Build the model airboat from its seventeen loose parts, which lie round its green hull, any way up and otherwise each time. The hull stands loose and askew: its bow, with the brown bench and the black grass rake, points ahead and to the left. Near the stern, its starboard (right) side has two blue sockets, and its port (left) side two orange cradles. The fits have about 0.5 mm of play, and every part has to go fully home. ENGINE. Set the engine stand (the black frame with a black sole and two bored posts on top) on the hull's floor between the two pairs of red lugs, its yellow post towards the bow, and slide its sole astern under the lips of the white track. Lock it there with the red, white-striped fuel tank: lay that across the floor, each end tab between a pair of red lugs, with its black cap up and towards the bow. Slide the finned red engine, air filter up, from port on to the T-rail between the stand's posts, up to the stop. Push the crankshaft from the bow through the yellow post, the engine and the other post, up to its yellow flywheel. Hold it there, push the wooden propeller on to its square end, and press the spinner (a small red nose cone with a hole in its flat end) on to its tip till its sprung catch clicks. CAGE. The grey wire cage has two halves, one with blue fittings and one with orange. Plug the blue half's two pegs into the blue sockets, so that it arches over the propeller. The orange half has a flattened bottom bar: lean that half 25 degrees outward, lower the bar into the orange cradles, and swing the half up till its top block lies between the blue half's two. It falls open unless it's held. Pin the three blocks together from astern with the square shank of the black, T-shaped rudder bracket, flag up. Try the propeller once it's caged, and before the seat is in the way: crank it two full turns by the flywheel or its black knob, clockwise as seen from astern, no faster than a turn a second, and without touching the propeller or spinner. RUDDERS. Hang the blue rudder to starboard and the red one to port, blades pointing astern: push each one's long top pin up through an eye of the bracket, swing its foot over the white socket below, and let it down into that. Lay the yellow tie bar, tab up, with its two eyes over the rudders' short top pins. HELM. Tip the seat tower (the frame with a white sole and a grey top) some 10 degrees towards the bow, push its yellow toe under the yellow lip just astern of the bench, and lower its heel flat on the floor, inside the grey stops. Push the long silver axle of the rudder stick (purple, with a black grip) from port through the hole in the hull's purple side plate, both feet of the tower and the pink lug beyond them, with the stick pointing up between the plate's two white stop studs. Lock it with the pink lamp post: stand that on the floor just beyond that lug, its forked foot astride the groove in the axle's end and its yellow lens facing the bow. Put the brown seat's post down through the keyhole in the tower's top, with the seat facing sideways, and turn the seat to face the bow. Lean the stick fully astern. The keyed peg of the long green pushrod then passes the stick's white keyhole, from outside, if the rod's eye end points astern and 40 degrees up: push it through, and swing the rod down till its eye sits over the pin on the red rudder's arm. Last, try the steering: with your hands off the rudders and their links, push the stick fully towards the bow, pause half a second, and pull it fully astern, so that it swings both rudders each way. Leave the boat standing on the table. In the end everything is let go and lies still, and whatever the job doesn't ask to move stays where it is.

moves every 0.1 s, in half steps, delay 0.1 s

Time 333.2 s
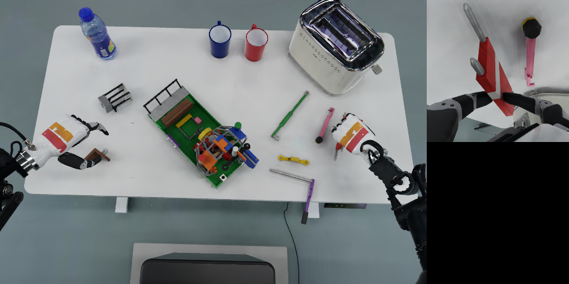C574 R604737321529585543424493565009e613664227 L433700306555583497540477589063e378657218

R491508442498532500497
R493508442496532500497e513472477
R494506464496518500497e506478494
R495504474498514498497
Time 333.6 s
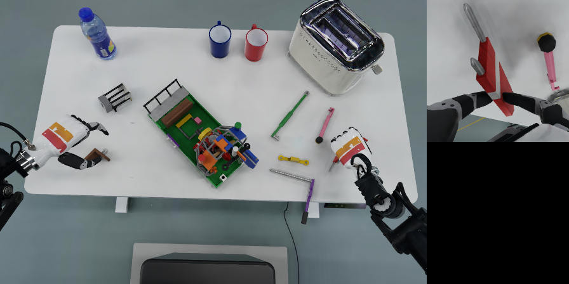C574 R603738312537586536438494578009e616660221 L433700306555583497540477589063e378657218

R499504472500522498497
R493510466498520500497
R495508476498510500497
R497512488498506500497
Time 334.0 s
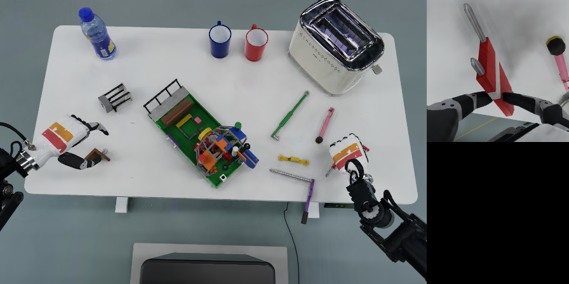C574 R602739307542586531449494586009e617659220 L433700306555583497540477589063e378657218

R500516492
R498520492
R500520492500504500497
R502520492
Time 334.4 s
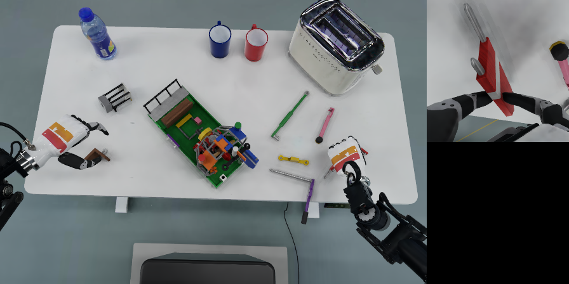C574 R602741307543585530451494587009e617661220 L433700306555583497540477589063e378657218

R500520492
R502514494
R500508496
R500504496
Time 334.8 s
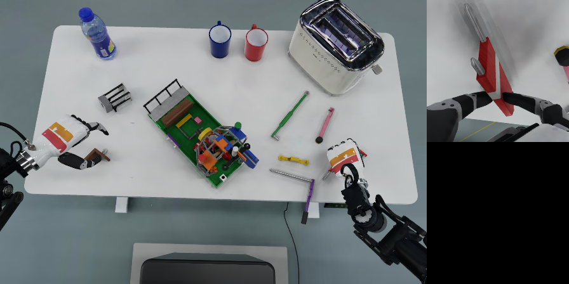C574 R602743306543585530452494587009e616662220 L433700306555583497540477589063e378657218

R500504496
R502504498
R500504498
R500504498
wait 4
R502506498498502500497
R502512498
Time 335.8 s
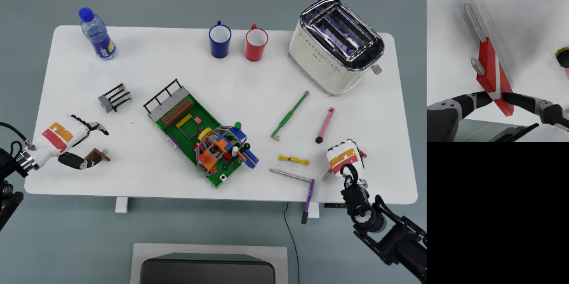C574 R602744306543585529452495587009e616662221 L433700306555583497540477589063e378657218

R500512498496502500497
R500512498
R500508500
R500506502
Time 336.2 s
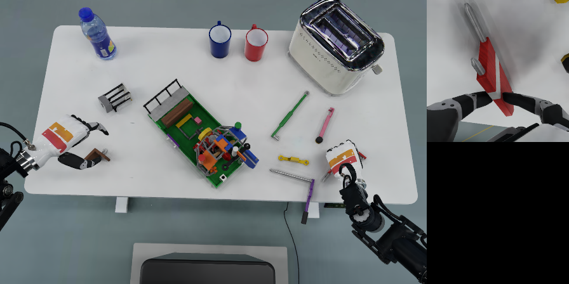C574 R602746305543586527453496588009e616663221 L433700306555583497540477589063e378657218

hold
hold
R500500500
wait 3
R500500500500500500524
R500500500500500500524
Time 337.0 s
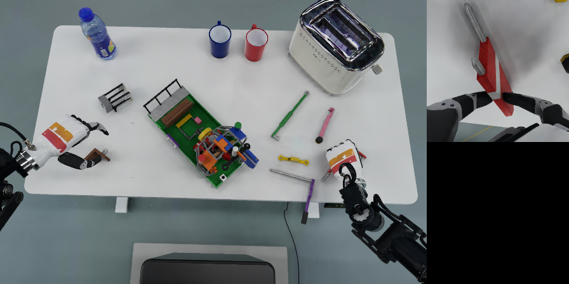C574 R602746306543586527453496588010e616664222 L433700306555583497540477589063e378657218

R500500500500500500514
R500500500500500500505
hold
hold
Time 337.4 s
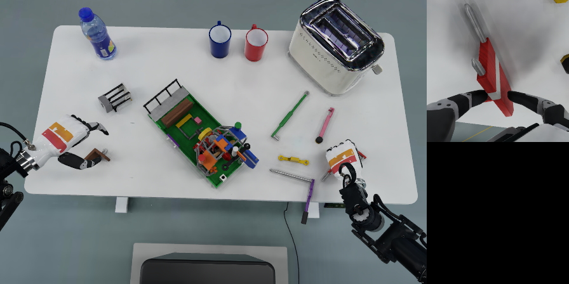C574 R602746306543586527452496588021e616663221 L433700306555583497540477589063e378657218

hold
R494488496
R490476492
R486468493
R486466495
R494478502490496502500
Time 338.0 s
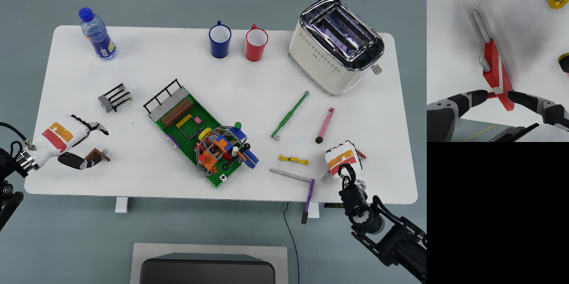C574 R600743304543586526452497588021e617661221 L433700306555583497540477589063e378657218

R504492508478490505500
R515498515472488505500
R517504519472490507500
R513504519476492507500
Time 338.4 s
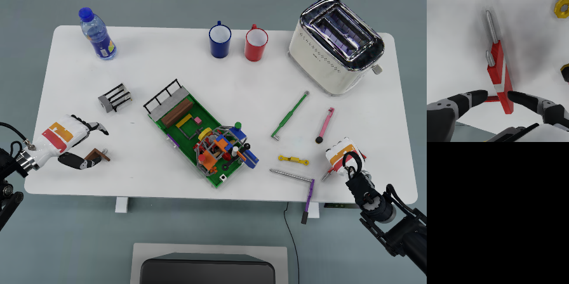C574 R601743304537592511445512583021e616658223 L433700306555583497540477589063e378657218

R511504516480492505500
R509504514484492503500
R509506512484494503500
R509506512482494503500
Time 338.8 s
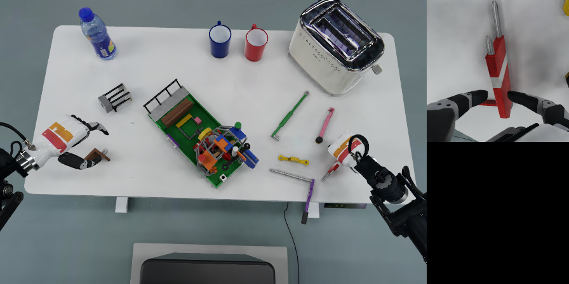C574 R603745306534594500440521577021e613658228 L433700306555583497540477589063e378657218

R509506514480492505500
R507502512488496503500
R502498508
hold
